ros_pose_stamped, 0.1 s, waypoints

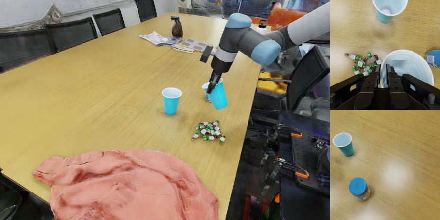R 520 -23 199, 20 -5 -98, 25 -96 10, 11. Camera 258 705 628, 45 -67 -59, -81 -58 4
pose: {position: {x: 0.5202, y: -0.0233, z: 0.1986}, orientation: {x: 0.986, y: 0.132, z: 0.095, w: 0.037}}
gripper: {position: 0.0105}

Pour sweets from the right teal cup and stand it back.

pose: {position: {x: 0.6351, y: -0.0899, z: 0.1868}, orientation: {x: 0.978, y: 0.060, z: 0.186, w: 0.068}}
gripper: {position: 0.0000}
